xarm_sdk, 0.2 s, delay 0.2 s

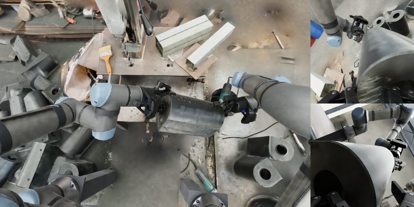R 441 -325 148, -27 95 12, 39 -1 92, 82. L 443 -126 252, 24 -75 -62, -74 28 -61, 48. Camera 213 -112 893, 30 8 -95, 10 -99 -5
right.set_servo_cartesian([440.8, -324.8, 147.6, 82.3, -22.0, -161.0])
right.set_gripper_position(794)
left.set_servo_cartesian([443.2, -125.8, 251.7, -135.7, -29.3, -135.9])
left.set_gripper_position(469)

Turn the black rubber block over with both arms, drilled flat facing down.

right.set_servo_cartesian([440.7, -324.8, 147.7, 82.3, -22.0, -161.0])
left.set_servo_cartesian([442.8, -132.4, 262.3, -134.8, -29.1, -136.4])
left.set_gripper_position(72)
